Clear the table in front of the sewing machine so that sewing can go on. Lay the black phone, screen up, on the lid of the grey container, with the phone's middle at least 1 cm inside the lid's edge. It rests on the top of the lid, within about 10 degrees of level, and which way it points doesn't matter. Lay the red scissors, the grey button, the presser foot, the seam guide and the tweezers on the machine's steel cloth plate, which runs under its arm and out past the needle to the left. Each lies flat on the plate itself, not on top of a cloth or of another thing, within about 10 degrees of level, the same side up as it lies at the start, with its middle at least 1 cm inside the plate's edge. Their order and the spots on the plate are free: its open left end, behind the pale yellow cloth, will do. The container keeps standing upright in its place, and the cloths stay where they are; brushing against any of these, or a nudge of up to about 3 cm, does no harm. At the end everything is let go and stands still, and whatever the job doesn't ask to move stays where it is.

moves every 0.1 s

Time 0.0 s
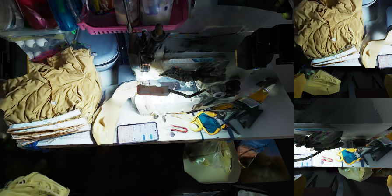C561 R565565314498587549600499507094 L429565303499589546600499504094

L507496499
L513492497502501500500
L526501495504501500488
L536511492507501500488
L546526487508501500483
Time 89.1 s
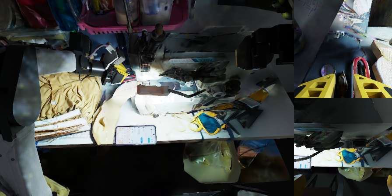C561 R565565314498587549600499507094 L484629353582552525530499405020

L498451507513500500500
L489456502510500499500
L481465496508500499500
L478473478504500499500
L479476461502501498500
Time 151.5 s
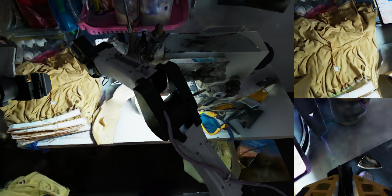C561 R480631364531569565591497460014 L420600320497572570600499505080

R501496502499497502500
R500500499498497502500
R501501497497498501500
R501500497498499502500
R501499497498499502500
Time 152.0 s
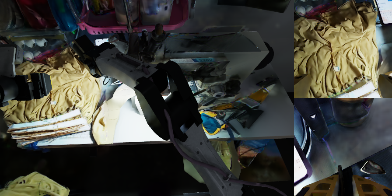C561 R480632365530568566592498461014 L420600320497572570600499505080

R501500497497499502500
R502500496497499502500
R502499496497499502500
R502499496497499502500
R502500496497499502500
R502499496497499502500
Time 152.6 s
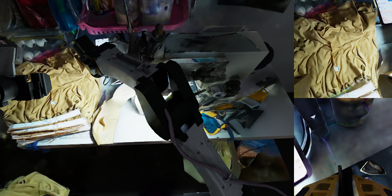C561 R480632365529569566592498461014 L420600320497572570600499505080

R501499497497499502500
R500500497
R499500498
R499500498
R499500498
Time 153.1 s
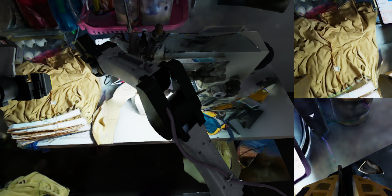C561 R480632365528570565592499462014 L420600320497572570600499505080

R499500498
R499500499
hold
hold
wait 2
R498499500501500500514
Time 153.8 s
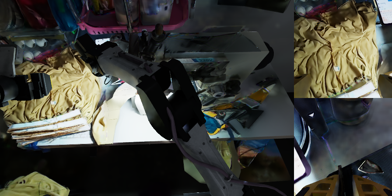C561 R480632365528571565592499462014 L420600320497572570600499505080

R499499500501500500510
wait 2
R499498501
hold
R498478502504501502500
R497458504507501505500
R496449505509501506500
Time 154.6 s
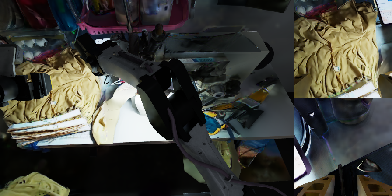C561 R480630365527571565593500462025 L420600320497572570600499505080

R495444506510501507500
R488454494508500505500
R481467483506499503500
R462484475505495499500
R446495473505491497500
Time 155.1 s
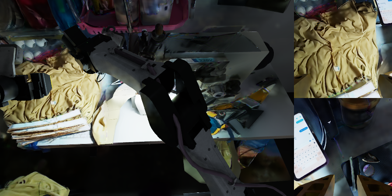C561 R473619359522569570594504467025 L420600320497572570600499505080

R463482465500492498524
R489476458493495497524
R512471465490501499537
R518456476493505505526
R510460489499505508512
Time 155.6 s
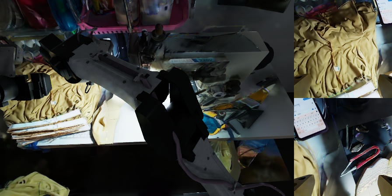C561 R471614343524576561596491474073 L420600320497572570600499505080

R501471499502504509500
R498483503503503507500
R498489504502503505500
R498488504502502504500
R498488504502502504500
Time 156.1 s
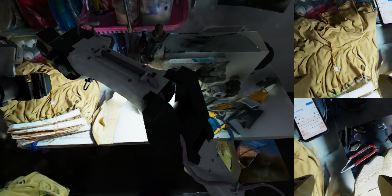C561 R471611342522576561596494472073 L420600320497572570600499505080

R499490504502502504500
R500493503502502503500
R501495503
R501495502
R500496502
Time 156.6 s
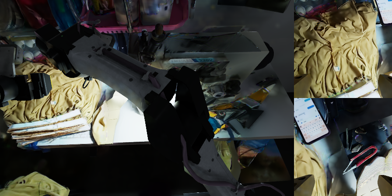C561 R471609343521576561596497470073 L420600320497572570600499505080

R500496501
R499496501
R499496501
R500497501
hold
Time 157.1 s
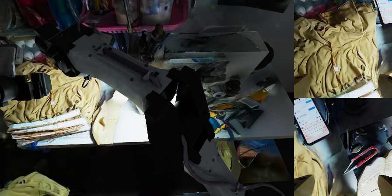C561 R471608343520576562595498470073 L420600320497572570600499505080

hold
hold
hold
hold
hold
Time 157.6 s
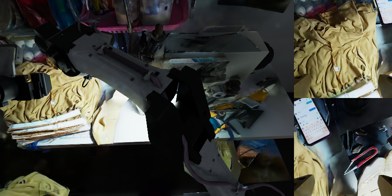C561 R471608343520576562595499470073 L420600320497572570600499505080

hold
hold
hold
hold
hold
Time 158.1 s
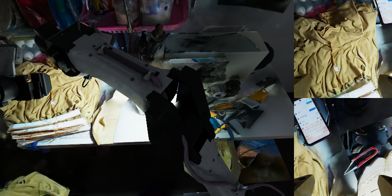C561 R471608343520576562595499470073 L420600320497572570600499505080

hold
hold
hold
hold
hold
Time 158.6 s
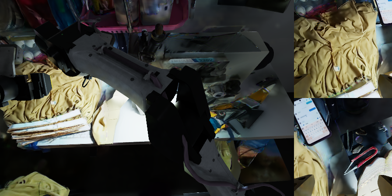C561 R471608343520576562595499470073 L420600320497572570600499505080

done
